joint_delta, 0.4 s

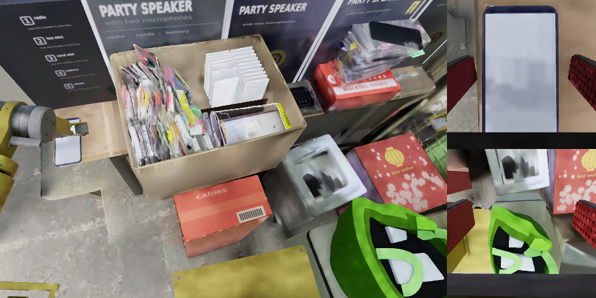R joints -58 84 -109 117 25 -143 -148, 411 -428 248, 1 -1 -100, 3 -100 1, 83. L joints -120 -81 111 -58 -11 61 -17, 669 486 14, 41 1 -91, 4 -100 1, 81. Camera 223 185 749, 40 -18 -90, -20 -97 11

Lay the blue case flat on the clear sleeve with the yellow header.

L507504498489500504501501
